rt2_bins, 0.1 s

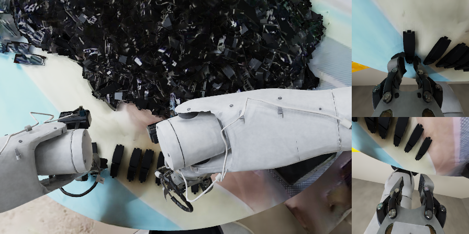R 262 -12 112, -23 3 -97, 25 -96 -9, 41. L 338 211 15, 0 0 -100, -2 -100 0, 19. Camera 226 22 863, 24 -3 -97, -13 -99 0

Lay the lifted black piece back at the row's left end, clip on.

0 127 129 119 130 121 112 170 127 128 128 128 129 128 255
